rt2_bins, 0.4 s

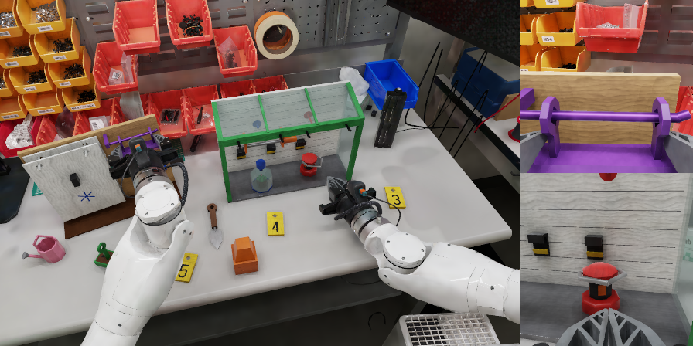R 611 -202 61, 95 28 -15, 29 -96 0, 0. L 654 268 207, 93 34 -15, 34 -94 1, 77. Camera -8 10 774, 69 -3 -73, -8 -100 -3

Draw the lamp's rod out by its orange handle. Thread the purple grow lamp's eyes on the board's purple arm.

0 128 128 128 128 128 128 255 128 129 128 128 128 128 143
